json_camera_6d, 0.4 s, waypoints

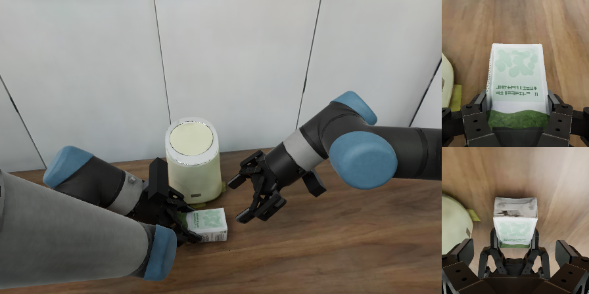R 33 112 620, -70 61 36, 15 63 -77, 85. L -60 169 649, 70 48 53, 15 63 -76, 56. Camera 569, 0 -78 -63
{"right": {"position": [0.033, 0.112, 0.620], "rotation": [0.697, 0.483, 0.530, 0.149, 0.625, -0.766], "gripper": 0.085}, "left": {"position": [-0.060, 0.169, 0.649], "rotation": [0.701, -0.613, -0.364, 0.151, 0.627, -0.764], "gripper": 0.056}}

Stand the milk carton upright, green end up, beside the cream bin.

{"right": {"position": [0.032, 0.113, 0.620], "rotation": [0.697, 0.483, 0.530, 0.149, 0.625, -0.766], "gripper": 0.085}, "left": {"position": [-0.102, 0.139, 0.604], "rotation": [0.942, -0.326, -0.077, 0.155, 0.627, -0.763], "gripper": 0.056}}
